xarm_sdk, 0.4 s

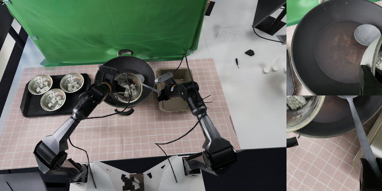R 309 -160 258, 39 33 -86, 52 -85 -9, 15. L 364 73 296, 65 -19 -73, -32 -95 -4, 6. Camera -94 -42 1026, 46 -2 -89, -6 -100 -1
right.set_servo_cartesian([309.5, -160.0, 257.9, -174.2, -30.0, 28.3])
right.set_gripper_position(125)
left.set_servo_cartesian([363.9, 72.9, 296.3, -176.7, -42.6, -21.0])
left.set_gripper_position(49)

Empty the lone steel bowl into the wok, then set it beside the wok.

right.set_servo_cartesian([309.1, -159.8, 257.8, -174.2, -30.0, 28.3])
right.set_gripper_position(0)
left.set_servo_cartesian([493.2, 89.9, 299.5, -136.4, -32.8, -74.7])
left.set_gripper_position(0)
